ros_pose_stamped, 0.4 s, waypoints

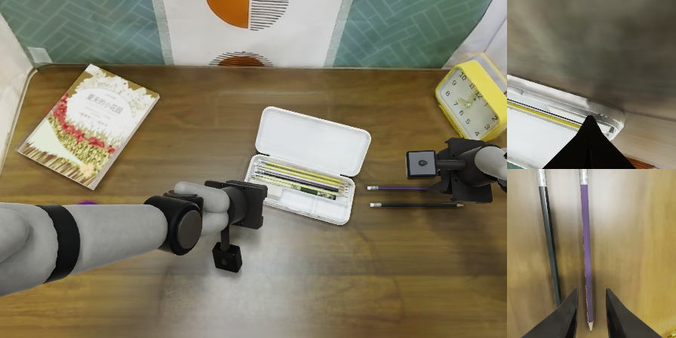R 452 -205 47, 16 16 -97, 99 -3 16, 22. L 428 122 27, 44 -40 -80, 26 91 -32, 0. Camera 201 138 664, 40 -2 -92, 0 -100 3
right_pose: {position: {x: 0.4518, y: -0.2050, z: 0.0471}, orientation: {x: 0.709, y: 0.696, z: 0.114, w: 0.001}}
right_gripper: {position: 0.0225}
left_pose: {position: {x: 0.4277, y: 0.1221, z: 0.0269}, orientation: {x: 0.086, y: 0.945, z: -0.190, w: 0.252}}
left_gripper: {position: 0.0000}

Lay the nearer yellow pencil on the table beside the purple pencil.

right_pose: {position: {x: 0.4556, y: -0.0433, z: 0.0785}, orientation: {x: 0.762, y: 0.640, z: 0.096, w: 0.026}}
right_gripper: {position: 0.0115}
left_pose: {position: {x: 0.4268, y: 0.1238, z: 0.0250}, orientation: {x: 0.084, y: 0.947, z: -0.186, w: 0.248}}
